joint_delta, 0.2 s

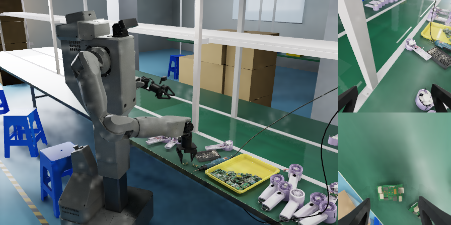R joints -49 -38 77 93 29 -19 77, 527 -98 28, 1 1 -100, 82 57 1, 58. L joints -55 1 16 -153 12 30 7, 298 283 270, 94 0 -35, 1 -100 3, 89. Camera 973 -1587 879, -33 88 -34, 94 35 0

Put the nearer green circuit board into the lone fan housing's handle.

R502505505491502502500495
